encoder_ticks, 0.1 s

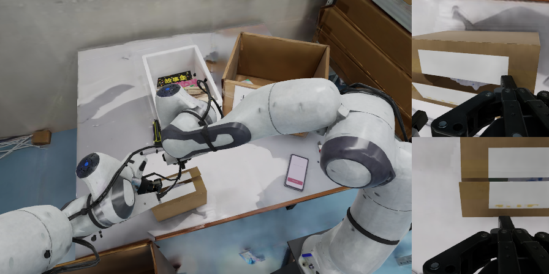R joints 23 18 22 -111 0 121 38, 405 28 179, -18 -1 -98, -8 100 0, 0. L joints -33 -16 -1 -162 -39 155 -5, 328 144 155, 4 -35 -93, -7 93 -36, 0. Camera -38 62 1032, 53 -15 -84, -27 -96 0
2310,2257,2295,787,2048,3419,2484,0,1677,1869,2039,203,1603,3811,1994,0

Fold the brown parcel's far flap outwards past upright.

2312,2324,2306,849,2094,3336,2473,0,1681,1881,2118,229,1540,3769,2126,0
